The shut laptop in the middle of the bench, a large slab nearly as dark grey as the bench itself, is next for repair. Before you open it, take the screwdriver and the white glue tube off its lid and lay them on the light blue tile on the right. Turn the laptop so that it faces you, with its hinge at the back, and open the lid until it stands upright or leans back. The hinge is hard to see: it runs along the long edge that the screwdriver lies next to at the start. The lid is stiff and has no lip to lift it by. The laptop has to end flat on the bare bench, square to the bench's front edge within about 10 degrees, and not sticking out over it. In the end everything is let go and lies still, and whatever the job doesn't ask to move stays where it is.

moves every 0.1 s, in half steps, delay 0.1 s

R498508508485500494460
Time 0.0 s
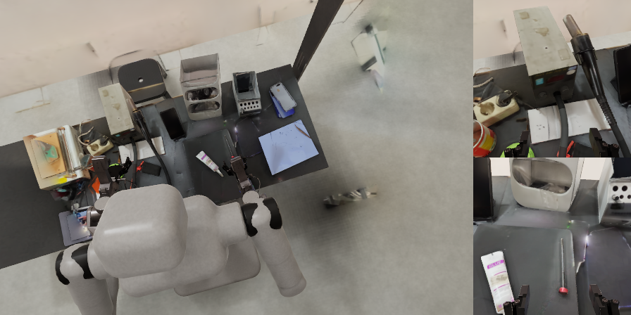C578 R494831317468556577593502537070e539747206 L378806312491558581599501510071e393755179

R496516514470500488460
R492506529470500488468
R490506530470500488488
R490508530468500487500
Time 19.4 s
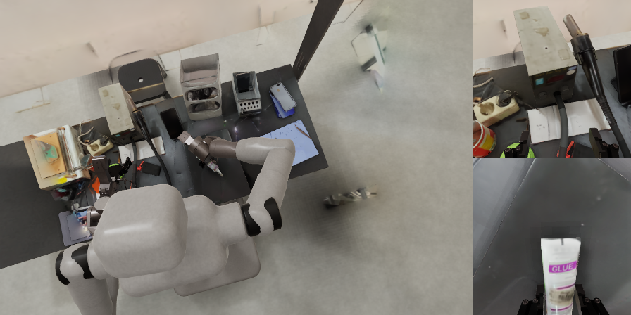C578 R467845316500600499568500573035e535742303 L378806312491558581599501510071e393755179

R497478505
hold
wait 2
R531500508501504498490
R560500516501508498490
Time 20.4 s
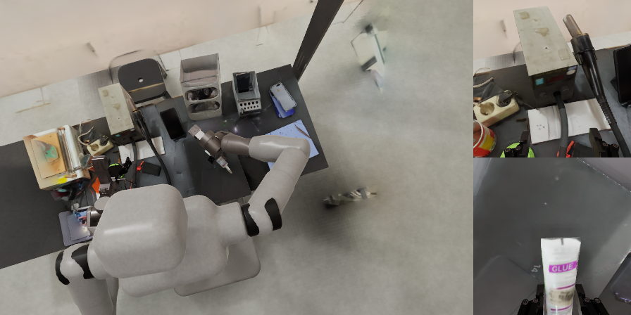C578 R478840319500600500572501570035e547736302 L378806312491558581599501510071e393755179

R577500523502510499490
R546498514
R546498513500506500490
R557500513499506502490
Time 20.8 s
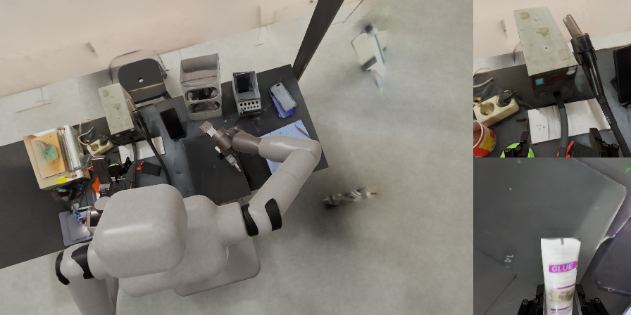C578 R489840322500600500575500566035e554732299 L378806312491558581599501510071e393755179

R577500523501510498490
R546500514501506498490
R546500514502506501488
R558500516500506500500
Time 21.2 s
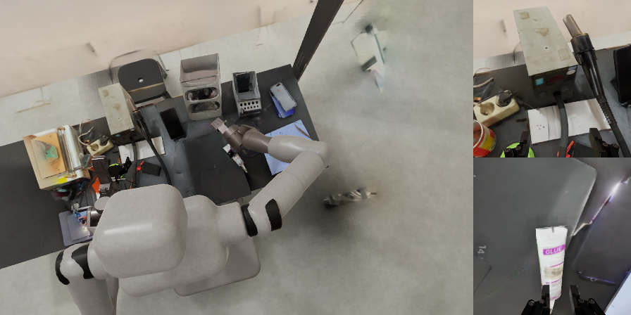C578 R499840325499600500578501562022e559729297 L378806312491558581599501510071e393755179

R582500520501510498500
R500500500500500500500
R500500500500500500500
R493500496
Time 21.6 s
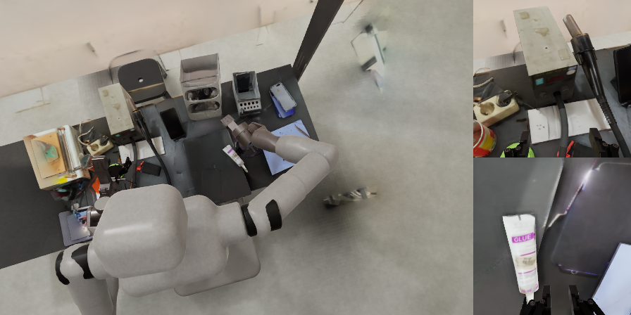C578 R507840327499600500580501560021e563726295 L378806312491558581599501510071e393755179

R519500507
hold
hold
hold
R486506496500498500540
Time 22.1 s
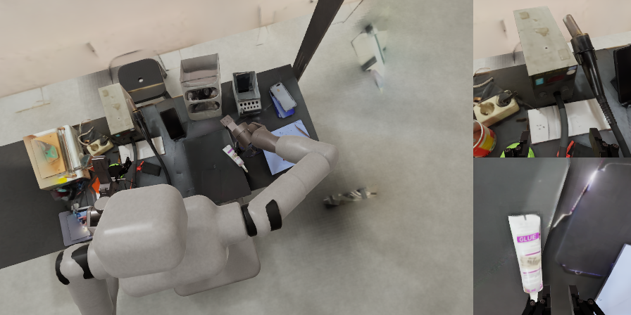C578 R507840327499600500580501560021e563726295 L378806312491558581599501510071e393755179

R473510491501494498540
R467514485501492498531
R466516480498494499512
R470518481498494499500
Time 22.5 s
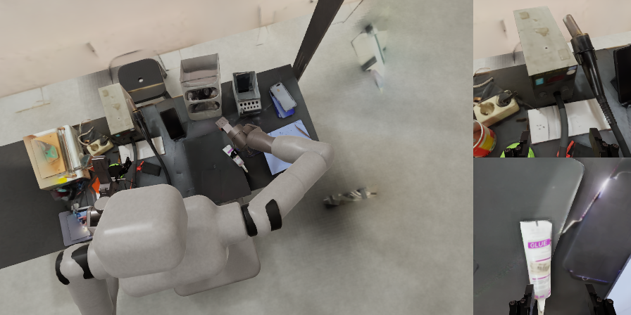C578 R503841326500600501578500563060e560728296 L378806312491558581599501510071e393755179

R471518484500494500500
R482528489
R491536494
R498530493
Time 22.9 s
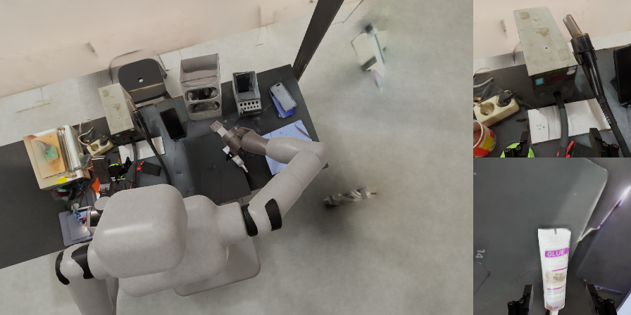C578 R498845324499600501576500565062e557731297 L378806312491558581599501510071e393755179

R500524494
R499522496
R501520496
R500514494
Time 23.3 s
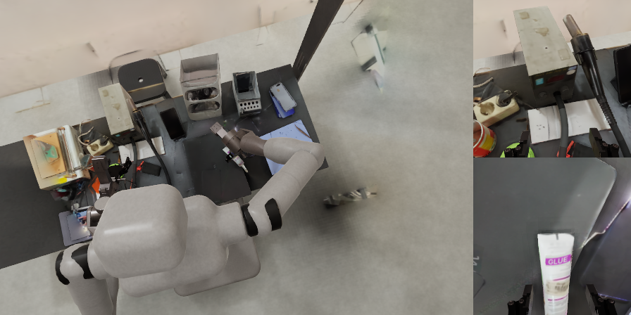C578 R498850324500600501576500565062e555734298 L378806312491558581599501510071e393755179

R501512496
R499514496
R501516496
R500516494
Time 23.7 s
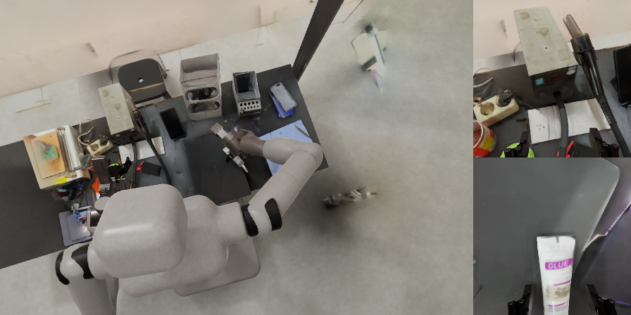C578 R498852324500600501576500565062e554735298 L378806312491558581599501510071e393755179

R501510496
R499506496
R501504496
R499502496
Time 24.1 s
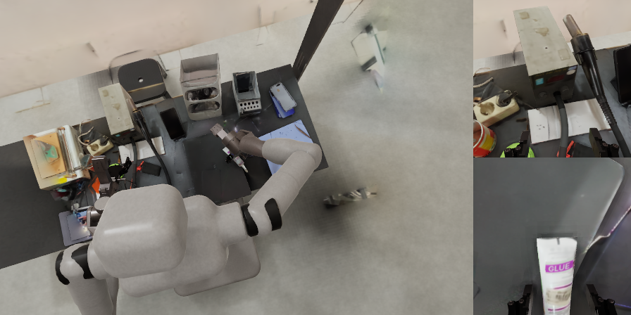C578 R498853324500600501576500565062e553735298 L378806312491558581599501510071e393755179

R501502496
R501502496
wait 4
R500500500500500500460
R500500500500500500460
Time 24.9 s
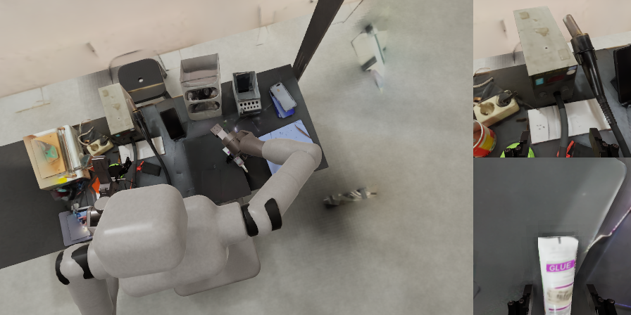C578 R498854324500600500576500565057e553735298 L378806312491558581599501510071e393755179

R500500500500500500469
R500500500500500500486
R500500500500500500486
R500500500500500500486
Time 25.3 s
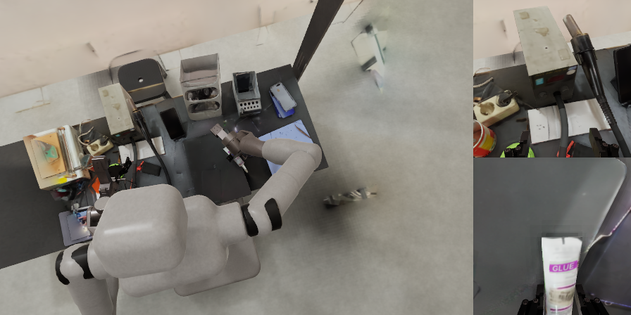C578 R498854324500600500576500565035e553735298 L378806312491558581599501510071e393755179

R500488500
R500476500
R499458504
R498444508
R497462510
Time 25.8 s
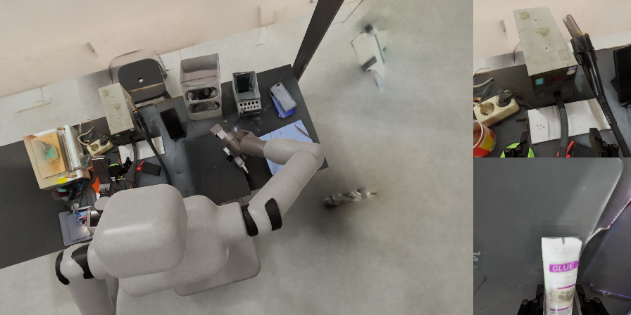C578 R498849322500600500576500565035e555734297 L378806312491558581599501510071e393755179

R498484508
R499496504
R499496504
R499496504
R499496504
R501498504
hold
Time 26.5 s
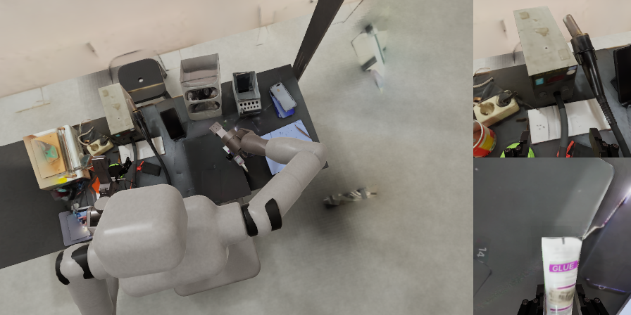C578 R498845323500600500576500565035e557732297 L378806312491558581599501510071e393755179

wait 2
R525500509
R550500516
R573502520501506498490
R576502518501508498490
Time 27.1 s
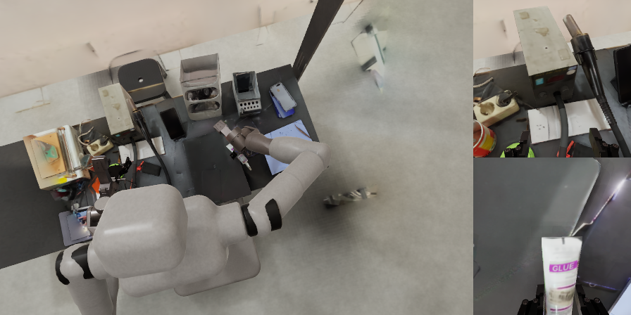C578 R503845325499600500576501565035e559729296 L378806312491558581599501510071e393755179

R562502515501506498490
R560502514501508498490
R566502516501510498490
R571502519501510498490
